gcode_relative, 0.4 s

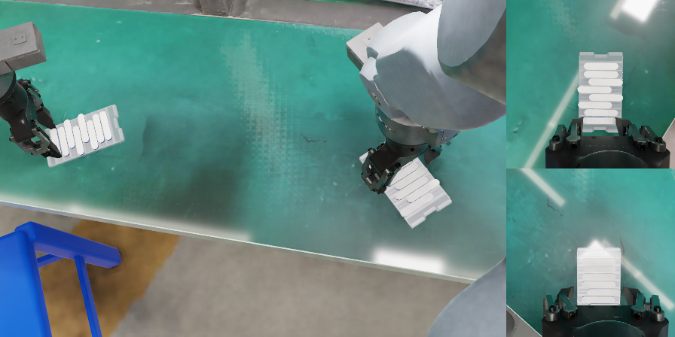R 466 -232 17, 0 1 -100, 58 -82 -1, 70. L 520 277 16, 0 0 -100, -93 -36 0, 48. Camera 153 -201 861, 35 19 -92, 7 -98 -17

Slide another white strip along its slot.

T1 G91 G1 X-3.2 Y-1.7 Z-0.5 A0.0 B0.0 C0.0 S71.8
T2 G91 G1 X-0.3 Y0.1 Z0.0 A0.0 B0.0 C0.0 S44.1
